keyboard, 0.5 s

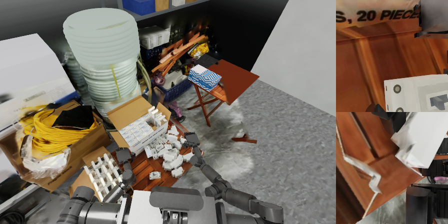R 209 1222 656, -18 98 5, -34 -1 -94, 41, tips -58 -67 136, -74 -125 141, -42 -125 130, -6 -90 64. L -322 1227 512, 6 100 -3, -79 7 60, 101, tips -60 60 143, -83 172 130, -62 201 127, -11 105 33. Camera 1254, 2 77 64, 100 -3 0

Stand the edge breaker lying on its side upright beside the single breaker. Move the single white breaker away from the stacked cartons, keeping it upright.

R> d10 r47 i5 e5 j11 x18 L> d16 r14 s23 i2 q2 l2 x48 thumb 4 23 -15 index -3 4 0 middle 24 -49 -1
